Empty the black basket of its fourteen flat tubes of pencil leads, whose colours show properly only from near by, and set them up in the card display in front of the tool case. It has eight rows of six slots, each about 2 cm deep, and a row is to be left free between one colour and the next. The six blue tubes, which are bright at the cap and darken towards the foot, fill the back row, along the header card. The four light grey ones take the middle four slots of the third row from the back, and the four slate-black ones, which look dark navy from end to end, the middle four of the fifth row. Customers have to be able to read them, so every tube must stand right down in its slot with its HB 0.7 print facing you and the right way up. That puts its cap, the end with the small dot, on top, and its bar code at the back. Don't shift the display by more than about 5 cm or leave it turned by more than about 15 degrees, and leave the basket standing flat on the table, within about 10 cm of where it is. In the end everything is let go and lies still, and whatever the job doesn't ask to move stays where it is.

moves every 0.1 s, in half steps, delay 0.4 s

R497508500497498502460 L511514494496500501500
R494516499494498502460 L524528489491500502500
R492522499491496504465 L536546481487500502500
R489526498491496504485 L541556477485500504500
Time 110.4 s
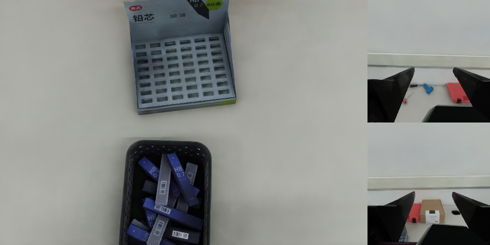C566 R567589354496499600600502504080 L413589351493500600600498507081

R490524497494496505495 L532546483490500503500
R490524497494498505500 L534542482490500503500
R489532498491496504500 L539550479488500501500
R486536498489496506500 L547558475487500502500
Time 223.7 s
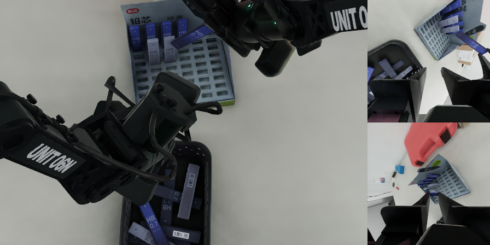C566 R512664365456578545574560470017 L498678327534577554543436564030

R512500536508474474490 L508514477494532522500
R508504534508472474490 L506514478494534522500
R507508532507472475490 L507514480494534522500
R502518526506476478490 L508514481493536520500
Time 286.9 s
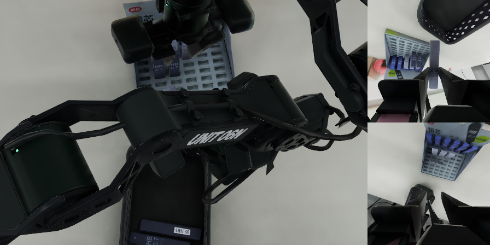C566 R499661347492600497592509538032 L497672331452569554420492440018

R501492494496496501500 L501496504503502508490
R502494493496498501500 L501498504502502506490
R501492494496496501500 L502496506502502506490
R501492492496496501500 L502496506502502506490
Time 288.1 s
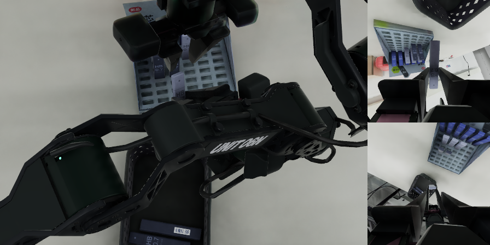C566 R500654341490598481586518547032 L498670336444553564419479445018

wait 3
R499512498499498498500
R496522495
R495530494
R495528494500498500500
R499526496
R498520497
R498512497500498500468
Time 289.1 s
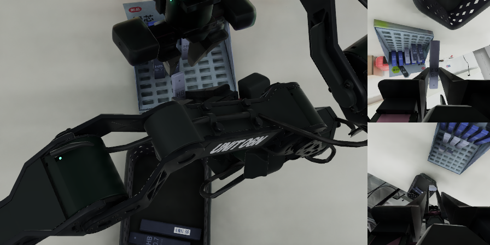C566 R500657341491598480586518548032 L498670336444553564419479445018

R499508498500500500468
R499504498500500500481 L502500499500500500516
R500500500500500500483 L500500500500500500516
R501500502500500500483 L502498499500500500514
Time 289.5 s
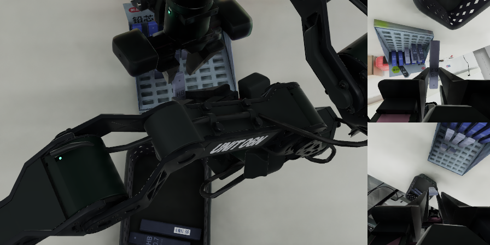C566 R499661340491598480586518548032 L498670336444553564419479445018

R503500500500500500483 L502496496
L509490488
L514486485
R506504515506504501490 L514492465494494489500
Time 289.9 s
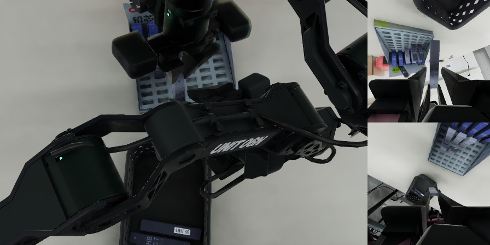C566 R499662340491598480585518549017 L498670336444553564419479445031

R513508530510508503490 L507500450490490480500
R523512545514514505490 L493514443487484472500
R529516553516516505490 L485524444487482470500
R529516556518516507490 L479530445486478471500
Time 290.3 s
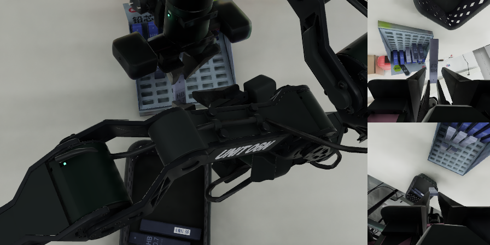C566 R499662340491598480585518549017 L500667334444553563419479445032

R527516553516516508490 L481532447484478472500
R526516548516518508490 L480530453484478472500
R525514547516518508490 L478530454484478472500
R523512545515516506490 L481526457484476472500
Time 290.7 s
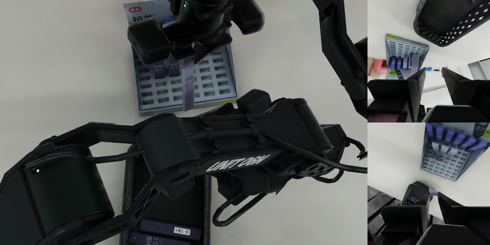C566 R504665349486599491589517543017 L499670323449568552423490438032

R522512543514516509490 L480526460483474473500
R521512542514516509490 L484526462481474474500
R520512537514516509490 L485524464482474476500
R519510536516516511490 L485522466481474477500
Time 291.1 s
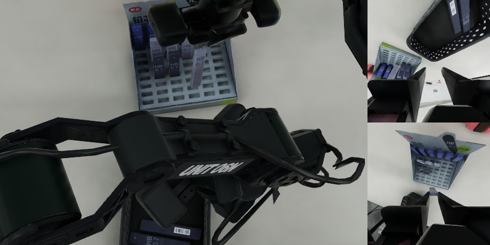C566 R509668359480598504593517534017 L495676313457582537432497427032

R518508534516516511490 L486522468481474477500
R513510530516514511490 L489520471481474477500
R511512529516514511490 L490518473480472480500
R506510515508510507490 L494512485487484490500
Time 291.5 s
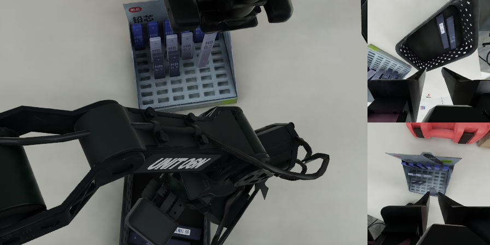C566 R513670366476596515595519526017 L492680306466591522444499417032

R502510509504506505490 L495510486487484490500
R497512510505502504490 L495512486486482488500
R500516507 L495512486484484489500
R501514504 L497510490486484491500
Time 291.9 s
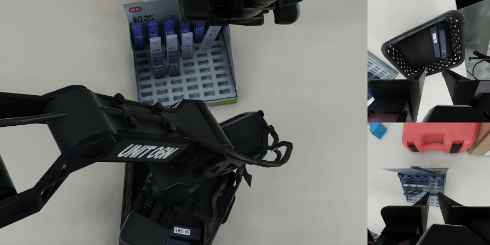C566 R516672373472591529595524518017 L490684300478598503462494408032

R500514500 L498508491486484491500
R497512502 L496510491486482491500
R500508503 L496506495491488494500
R498510501 L498508494492490496500
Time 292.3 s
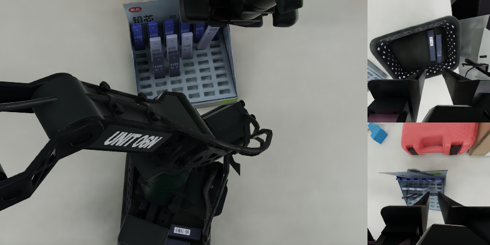C566 R516675374470590532595525517017 L489686298485599492471488405032

R497510500 L500510493489490496500
R497510500 L499512496489490496500
R499506498 L498508497493494498500
hold
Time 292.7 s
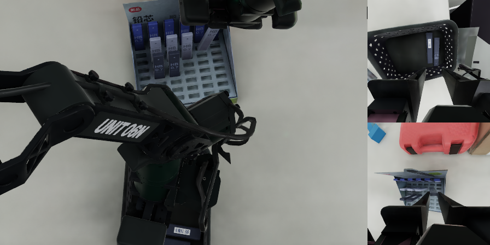C566 R516677375470590532595526516017 L488687297492598483480482404032

hold
hold
hold
R500504493498504501490 L513508498504500499494
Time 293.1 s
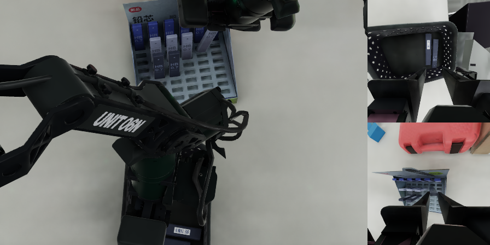C566 R516678375470590532595526517017 L488689296495597478484477404032

R503508488497506502490 L526512495506500498494
R501506492 L534520495509498498500
R500506497 L533526498509498498500
R498504501 L526532498509500498500
R501506502 L517532500510500497500
R500506500 L508532501506500498500
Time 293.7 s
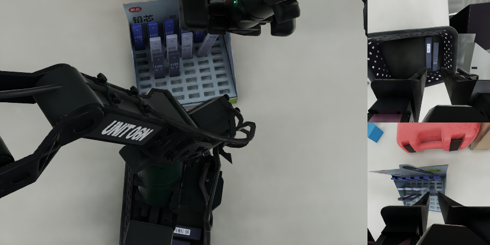C566 R516679373471590531595526514017 L491690295496598480484480403027

R500506500 L502532499
R503506500 L504528502
R501506502 L500528500
R498504501 L503524500
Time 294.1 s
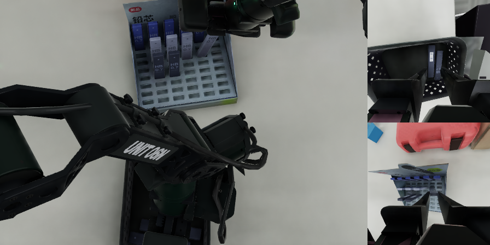C566 R516680374470590531595527513017 L496697295497599486485486402027

R502502503 L500524497
R506502501 L500518497
R507504500 L502516499
R507504500 L499514498
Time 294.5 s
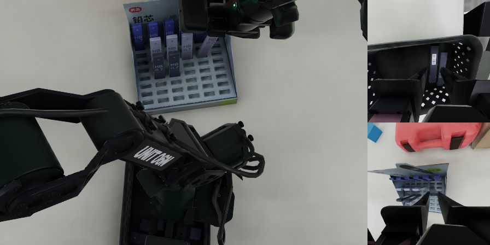C566 R516681374470590531595527513017 L496703295497599487485486402027

R507504500 L502512499
R502508499498500491490 L501506502503500500500
R493506498499500486490 L501504504504500499500
R492508499498500484490 L501502504506500498500
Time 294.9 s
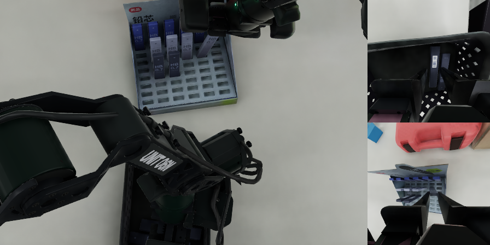C566 R516681374469590531595528514017 L495706294497599487485486402027

R491504502499502486490 L501502504506500498500
R493504500499502488490 L501502504507500500500
R492504499500502487490 L500504503507500500500
R492504499499500488490 L501502502507500500500
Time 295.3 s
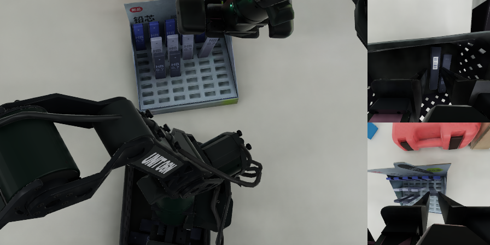C566 R516682374475592531597522514017 L496707294497599488485488402027

R496502501500500493490 L500502503509500498500
L500502507513500498500
L500502503509500498473
L500500500503500500473
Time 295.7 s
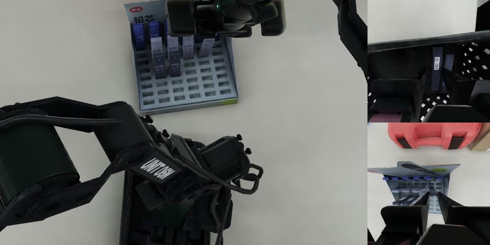C566 R514682374483594531598513514017 L496708295498600493485493401027

L501500502500500500483
L501500502500500500483
L501498502500500500483
hold
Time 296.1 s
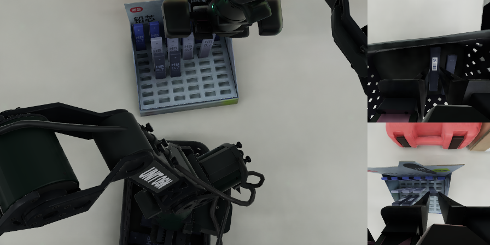C566 R513683374485594530598511514017 L496708296499600499484499401018

hold
hold
hold
hold
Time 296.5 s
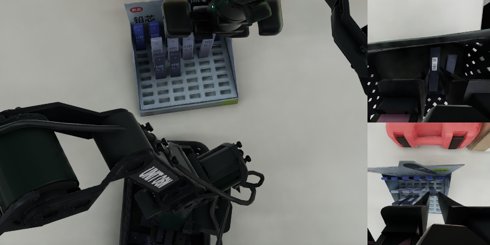C566 R513683374485594530598511514017 L496708296499600499485499401018

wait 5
R487504500499500488490 L499490498
R474508499498500474490 L500480500
R474510499498500481490 L500468500
R486512498 L500458500
R499512498 L500440500
R499508498 L494430499
R499504498 L497454500
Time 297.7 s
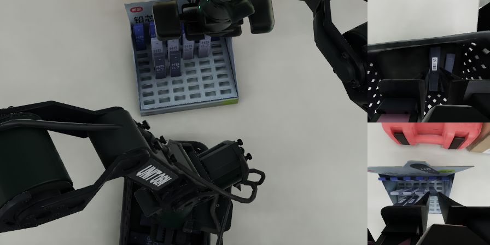C566 R511684374495595530599501514017 L496706296499600499485499401018

R499504498500500500514 L498458517498500497490
R499504498500500500507 L492450533494502492490
R499504498500500500506 L495462526497502492490
R500500497 L489478528493504490490
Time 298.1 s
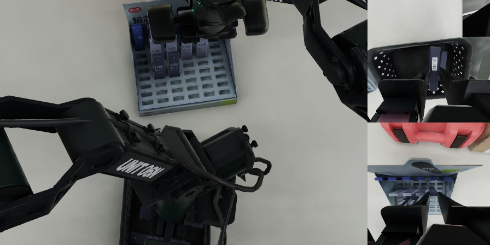C566 R510685374495595530599500514017 L496694296499600499485499401018

L483478538489504486490
R500490500 L474476552487504482490
R502482499 L474480552488506484490
R501466484500496503500 L473482550488506484490
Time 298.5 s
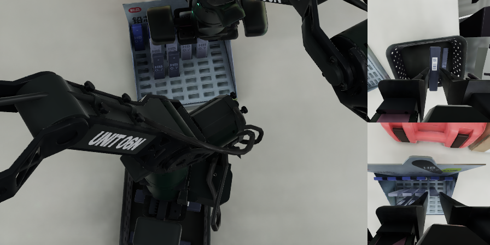C566 R510686374495595530599500514024 L495687301503600496484496401018

R504452472501494504500 L473482547487506482490
R515454456503482510508 L476484548488506481490
R522460446505472516508 L477484547488506481490
R528470444507468520506 L482484546486506481490
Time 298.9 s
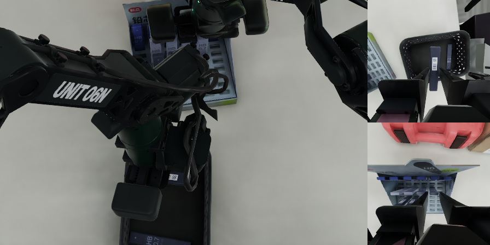C566 R510683373495595530599500514024 L490683310514598487480490403018

R529474446510470520500 L485484546485506479490
R528480444509470518500 L494484542486506478490
R528480447510470517500 L500486540486506478490
R519478448513468520500 L510484537488506477490
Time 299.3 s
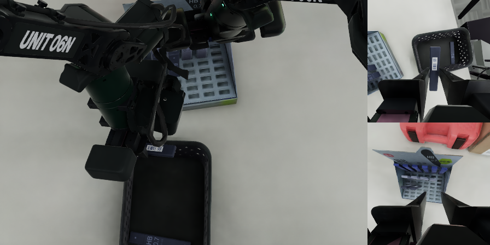C566 R513674365483594530596509527031 L485679320526594478474485405018

R512478449515468521500 L513486535486504478490
R500478453515468521500 L519490528486504478490
R489478458517468520500 L522490523487504480490
R478480464517470520500 L523492518488504481490
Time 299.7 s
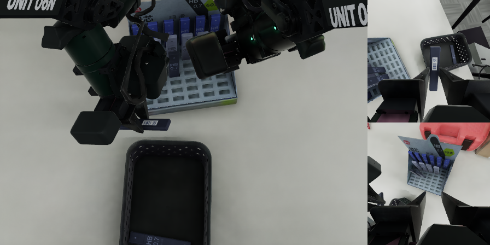C566 R519670354464588531587519546032 L485677328539586468468480407018

R472482469517474520500 L523492518492504483490
R469484475517476520500 L520496513491504484490
R468484481516478518500 L518494511492504486490
R482492489509488508500 L510496507496502491490
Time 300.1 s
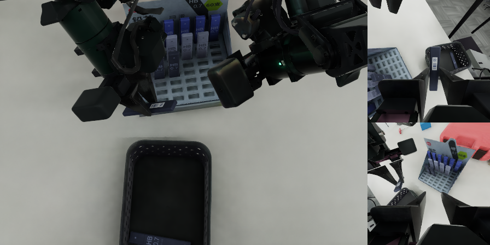C566 R518666346447579531573524564032 L488675333549578460463477410018

R483494490509490508500 L509498506497500492490
R483494490510488510500 L509500506494502492490
R484492492509488508500 L510496507497502492490
R487494490508490507500 L506498505497502492490
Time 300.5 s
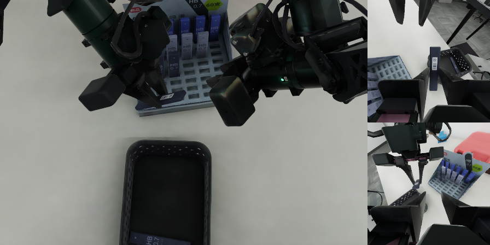C566 R512662341431567529557525578032 L492674336556569454457476413018

R491496492509492508500 L505498506497500492490
R488496491510490507500 L503498508496500495490
R494496495506494505500 L502498503498500497490
R497496492505496504500 L502498503
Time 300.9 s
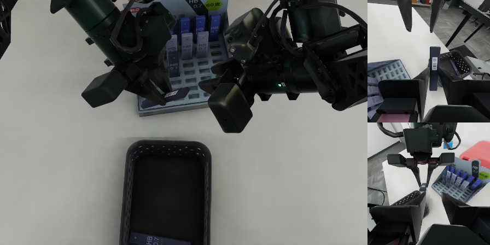C566 R509661340426562528551523583032 L494673336559564451455476414018

R499496488 L501498504498500497490
R499496488 L500498507
R498496494 L501500504
hold
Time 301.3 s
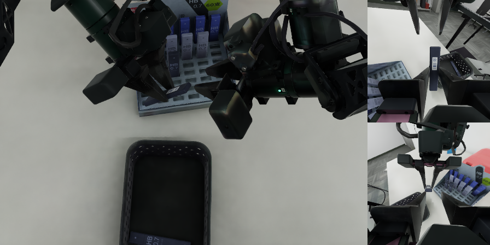C566 R507660338422556527545521587032 L494673338561561450454476414018

hold
hold
hold
R490506503
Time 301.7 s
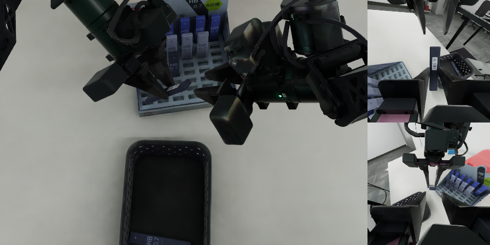C566 R507660337421556527544520587032 L495673339562560450454477414018

R481514504497502502500
R479518508
R479518508
R480514507
R485510506
R492506503500502500467
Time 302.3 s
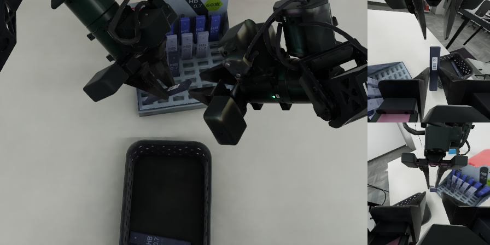C566 R505661337421555527545521587032 L495673339562560450454477415017

R495502504500502500467
R498504501500500500480 L499500498500500500516
R500502500500500500483 L500498500500500500516
R500500500500500500483 L500498500500502500514
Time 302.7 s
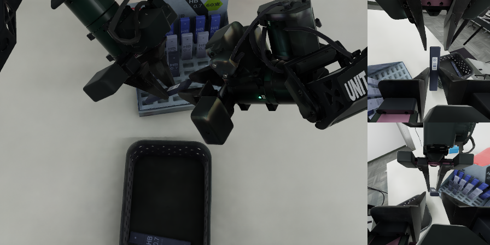C566 R501664338421555527545522587026 L495673339562560450454477414017

R500500500498500501483 L497498502
L489492508
L481486512
R506502515491510494490 L475488493502498506500
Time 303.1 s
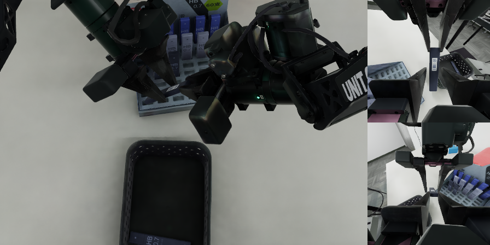C566 R501664339421555528545521587017 L495673339562560450454477415031

R513502530483518490490 L474494472504498512500
R518498541479522488490 L482510446506498518500
R519500543478524487490 L488518434507498520500
R510498527485514494490 L494518452505500514500
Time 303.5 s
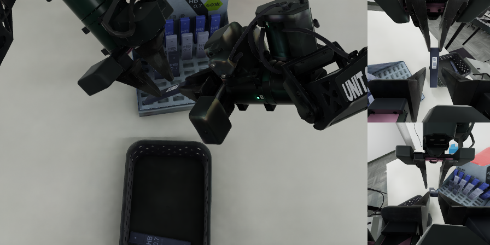C566 R501664338421555527545522587017 L493671340562560449453476415032

R510498527487516492490 L497516455506500515500
R513498535483522490490 L498518447509498518500
R515500541479528488490 L498526434509496523500
R519502538478530487490 L496524438510496520500
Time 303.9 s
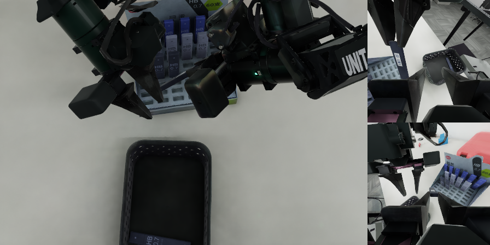C566 R504665346431566530560529575017 L489672330555569453457475413032

R517500537480530487490 L496522441510496520500
R517500537480530487490 L497520442511498522500
R513500535482530489490 L498520447509496523500
R517502532482532489490 L497520450511496522500
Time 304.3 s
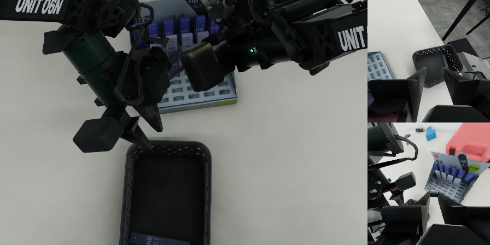C566 R507665353441574531572533561017 L489676319547578457462474411032

R513506530484534489490 L497518452511496522500
R509510528486532488490 L495516456511496522500
R504520522489526488490 L496516458510496520500
R500526517491522492490 L496516461510494520500
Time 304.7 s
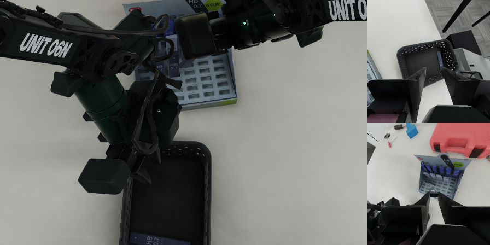C566 R511665359454583532586532540017 L488679308535586464467475409032

R496532511495512496490 L498514467513494520500
R493530508 L497512470513496520500
R497518502 L497508482507498512500
R497514502 L498508484507498512500
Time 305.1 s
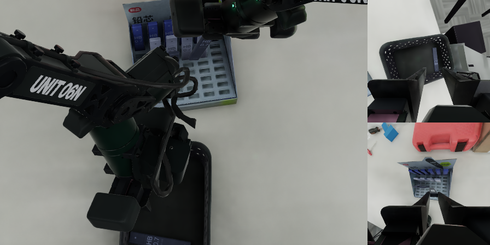C566 R512667364468589533594527519017 L488683299523593471473477406032

R492514503 L496510485508496514500
R497514502 L496508485507496512500
R496512501 L496508488508496511500
R496512501 L497510490508498511500
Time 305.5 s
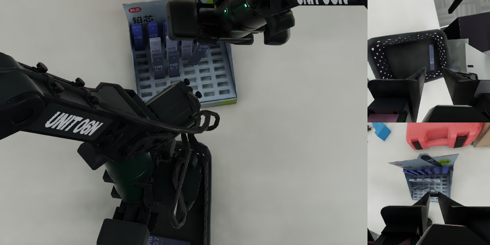C566 R512672365470590532595526515017 L488685294513596477477480405032

R498512501 L497510490507498512500
R498508501 L498506494504498509500
R498508501 L499506498505498506500
R497508502 L498510497505498506500
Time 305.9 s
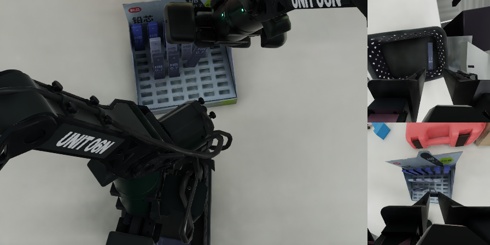C566 R511675366470590532595526515017 L488686291505598483481484403032

R496510501 L498510497505498506500
R497506500 L499506498
hold
hold
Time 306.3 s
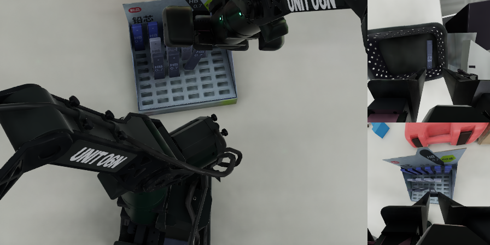C566 R510677366470590532595526515017 L487688290499599486483486402032

hold
hold
hold
hold
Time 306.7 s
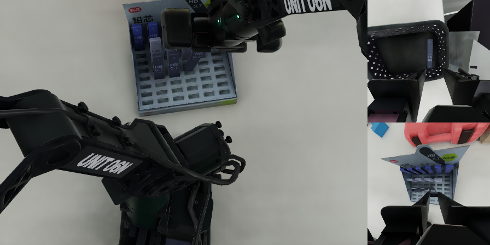C566 R510678366470590532595526515017 L487689290497599488484488402032

hold
R503502498 L506504498
R502504493500496500490 L512510496
R502508496 L518520497
R500508497 L520524500
R500506500 L517528500
R501506502 L514528499
R502506499 L509530498
R501506502 L504532499
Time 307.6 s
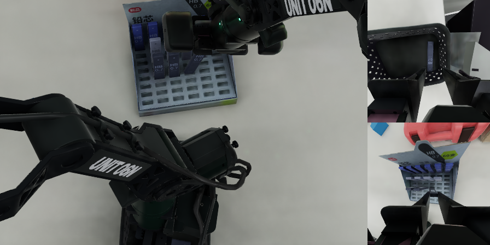C566 R510679365470590532595526516017 L489691289497599488484488402032

R501506502 L502530499
R501504502 L502528499
R502504503 L503524500
R505502504 L500524500
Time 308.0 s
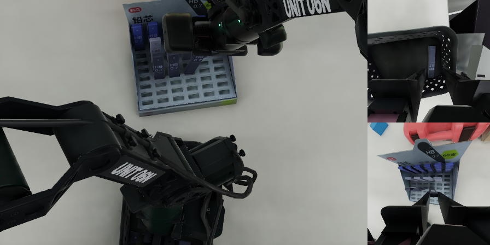C566 R510680365470590532595526516017 L491697289497599488484488402032

R504502502 L500522500
R507504500 L502518499
R507502500 L500516497
R507504500 L502512499
